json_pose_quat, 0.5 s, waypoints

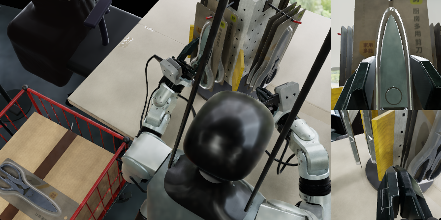R 319 10 170, 55 82 -18, 83 -56 -2, 0. L 318 178 243, 73 -22 64, -29 -96 1, 37. Camera -213 -34 870, 44 27 -86, 52 -86 0
{"right": {"position": [0.319, 0.010, 0.170], "rotation": [0.308, -0.680, -0.356, -0.562], "gripper": 0.000}, "left": {"position": [0.318, 0.178, 0.243], "rotation": [0.133, 0.417, -0.059, 0.897], "gripper": 0.037}}

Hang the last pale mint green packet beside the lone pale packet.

{"right": {"rotation": [0.305, -0.680, -0.356, -0.564]}, "left": {"position": [0.333, 0.173, 0.241], "rotation": [0.134, 0.417, -0.062, 0.897], "gripper": 0.001}}
